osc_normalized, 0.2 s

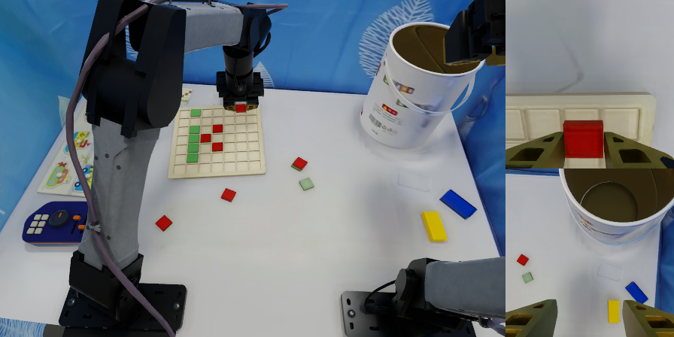R 274 -270 301, 44 1 -90, 0 -100 -2, 43. L 450 63 29, 19 3 -98, 9 -100 -1, 23. Camera -81 6 554, 55 3 -83, 4 -100 -1

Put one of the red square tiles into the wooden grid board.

[0.000, 0.000, 0.000, 0.000, 0.000, 0.000, 0.05, -0.001, 0.000, -0.003, 0.000, 0.000, 0.000, 0.59]
